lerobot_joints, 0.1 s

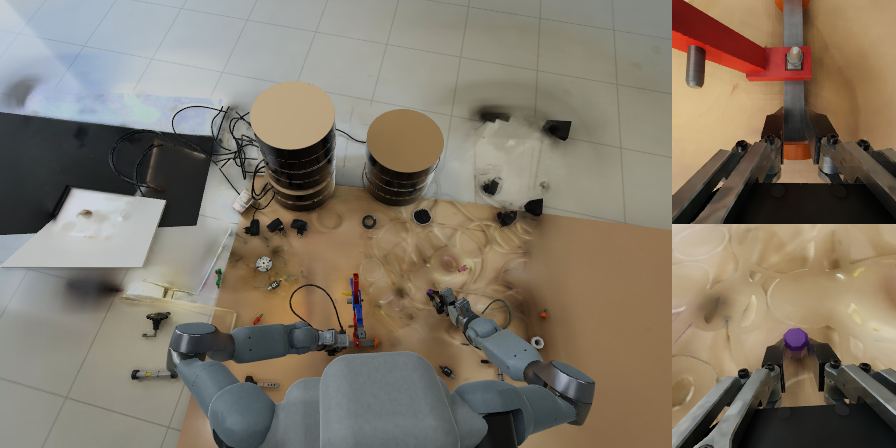R joints -56 37 -30 67 51 12 -7, 398 -335 18, 63 33 -70, 46 -89 -1, 21. L joints 24 -52 78 -87 -27 16 9, 222 13 17, 0 -51 -86, -100 0 0, 18. Camera 66 52 1517, 40 -2 -92, -5 -100 0
{"right_j1.pos": -55.7, "right_j2.pos": 36.8, "right_j3.pos": -30.3, "right_j4.pos": 66.7, "right_j5.pos": 51.1, "right_j6.pos": 11.7, "right_j7.pos": -6.7, "right_grip.pos": 21, "left_j1.pos": 24.0, "left_j2.pos": -51.9, "left_j3.pos": 77.6, "left_j4.pos": -86.9, "left_j5.pos": -26.7, "left_j6.pos": 15.8, "left_j7.pos": 8.9, "left_grip.pos": 18}

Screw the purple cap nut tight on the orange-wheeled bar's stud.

{"right_j1.pos": -55.7, "right_j2.pos": 36.4, "right_j3.pos": -30.3, "right_j4.pos": 67.3, "right_j5.pos": 51.2, "right_j6.pos": 11.6, "right_j7.pos": -6.6, "right_grip.pos": 0, "left_j1.pos": 24.0, "left_j2.pos": -51.9, "left_j3.pos": 77.6, "left_j4.pos": -86.9, "left_j5.pos": -26.7, "left_j6.pos": 15.8, "left_j7.pos": 8.9, "left_grip.pos": 0}
